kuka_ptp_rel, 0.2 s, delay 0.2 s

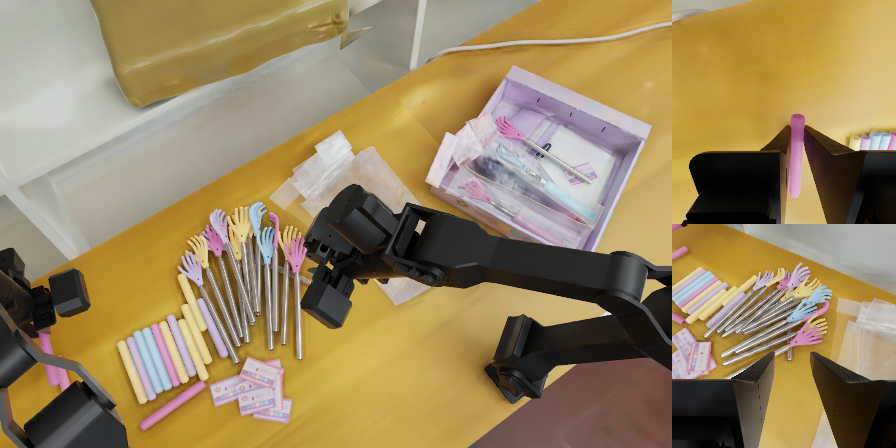R joints 31 67 41 -24 0 -1, 275 -68 120, 56 33 -76, 51 -86 1, 32. L joints 11 133 119 -78 0 22, 433 319 62, -5 0 -100, -19 -98 1, 9. Camera -25 108 917, 38 -25 -89, -56 -83 0

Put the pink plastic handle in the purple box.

R: PTP_REL {A1 0.00, A2 0.00, A3 0.00, A4 -0.01, A5 0.00, A6 0.05}
R: GRIP(33.5)
L: PTP_REL {A1 -7.53, A2 -2.73, A3 -2.46, A4 -0.37, A5 0.22, A6 -16.50}
L: GRIP(0.0)
